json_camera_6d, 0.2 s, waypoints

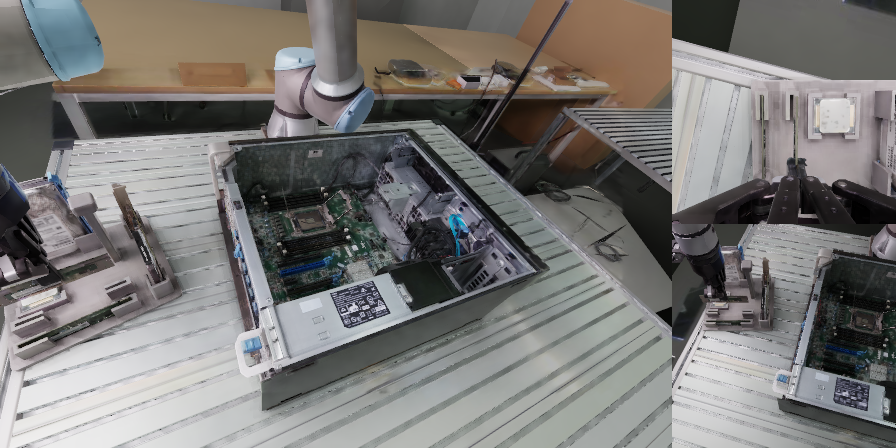R -382 68 387, -17 66 73, -60 -66 46, 1. Camera 500, 18 -66 -73
{"arm": {"position": [-0.382, 0.068, 0.387], "rotation": [-0.780, 0.361, -0.511, -0.602, -0.656, 0.456], "gripper": 0.001}}

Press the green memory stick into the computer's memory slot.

{"arm": {"position": [-0.377, 0.050, 0.366], "rotation": [-0.779, 0.357, -0.516, -0.603, -0.654, 0.457], "gripper": 0.000}}
